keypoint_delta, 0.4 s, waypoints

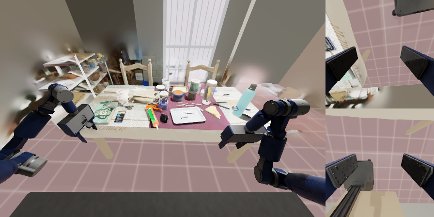R 364 512 312, 1 99 15, 100 -1 1, 86. L -440 522 393, 0 100 1, -15 1 -99, 86. Base. Camera 719, 0 63 78, 100 -1 0

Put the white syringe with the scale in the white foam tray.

R500500500 L500499500501500500501500500 B519497500
